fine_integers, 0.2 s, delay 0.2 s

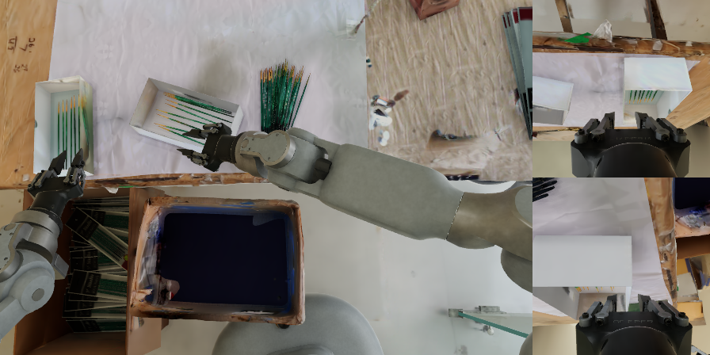R 579 91 47, 43 70 -57, -85 52 0, 32. L 596 305 89, 81 -10 -58, 13 99 0, 31. Camera 300 -71 858, 20 2 -98, -23 -97 -6
57882,9082,4733,-10902,19516,5700,3159,59612,30544,8904,1448,21860,-705,3132

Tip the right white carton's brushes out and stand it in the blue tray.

57954,9212,4357,-10903,19555,5706,2831,59614,30555,8895,1427,21853,-697,3150
